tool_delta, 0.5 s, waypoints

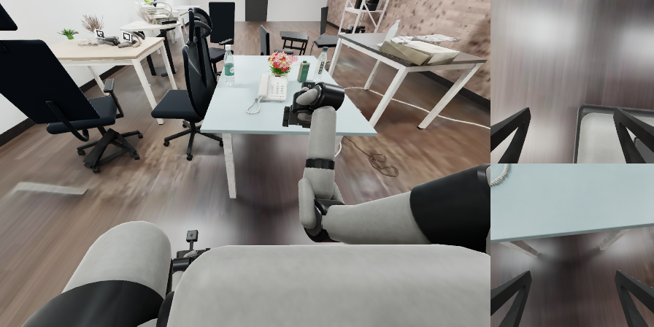R 203 361 560, 10 74 67, 99 0 -14, 89. L -217 838 237, -4 91 41, 100 0 9, 89. Base. Camera 470, 0 72 69, 100 0 0

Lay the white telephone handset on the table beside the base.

R513494492500501501500 L502501501500501500500 B500500500
